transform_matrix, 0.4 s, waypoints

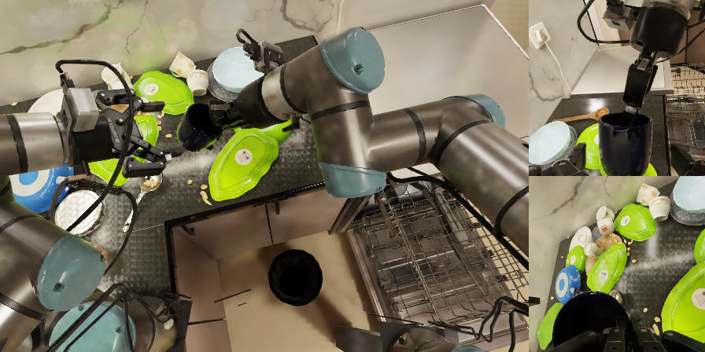R 394 141 292, 14 69 -71, 31 -71 -63, 9. L 349 209 338, 53 -61 -59, -83 -50 -23, 88. Camera 77 -10 771, 41 10 -91, 11 -99 -6
right matrix: 0.940 0.308 0.145 0.394 0.126 -0.710 0.693 0.141 0.316 -0.634 -0.706 0.292; gripper: 0.009
left matrix: 0.156 -0.834 0.530 0.349 -0.618 -0.501 -0.606 0.209 0.771 -0.233 -0.593 0.338; gripper: 0.088

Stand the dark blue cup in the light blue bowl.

right matrix: 0.948 0.241 0.206 0.531 0.104 -0.850 0.516 0.152 0.300 -0.468 -0.831 0.273; gripper: 0.000
left matrix: 0.157 -0.834 0.529 0.349 -0.618 -0.501 -0.606 0.209 0.770 -0.232 -0.594 0.338
